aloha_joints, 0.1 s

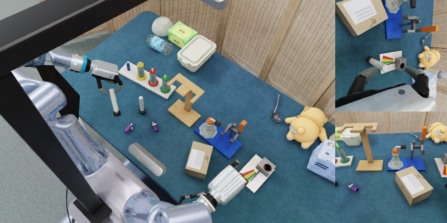R joints -37 -117 22 -103 55 -61 131, 298 -220 179, 61 8 -79, 79 -7 61, 55, tips 4 62 133, 5 137 141, -7 87 84, -25 86 81, -44 91 80. L joints 5 -68 -59 -71 6 -59 95, 261 334 153, -30 -47 -83, 83 -56 1, 19, tips -1 72 135, 1 116 142, 11 83 87, 29 84 82, 48 90 80. Camera -112 -302 1196, 38 34 -86, 67 -74 0
[0.089, -1.185, -1.021, -1.233, 0.111, -1.028, 1.666, 0.19, -0.001, 0.072, 0.135, 0.001, 0.116, 0.142, 0.011, 0.083, 0.087, 0.029, 0.084, 0.082, 0.048, 0.090, 0.080, -0.649, -2.047, 0.381, -1.798, 0.955, -1.073, 2.285, 0.56, 0.004, 0.062, 0.133, 0.005, 0.137, 0.141, -0.007, 0.087, 0.084, -0.025, 0.086, 0.081, -0.044, 0.091, 0.080]

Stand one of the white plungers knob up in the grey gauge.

[0.069, -1.195, -1.002, -1.271, 0.098, -0.987, 1.617, 0.00, -0.001, 0.072, 0.135, 0.001, 0.116, 0.142, 0.011, 0.083, 0.087, 0.029, 0.084, 0.082, 0.048, 0.090, 0.080, -0.613, -2.020, 0.341, -1.769, 0.915, -1.152, 2.335, 0.53, 0.004, 0.062, 0.133, 0.005, 0.138, 0.141, -0.007, 0.087, 0.084, -0.025, 0.086, 0.081, -0.044, 0.091, 0.080]
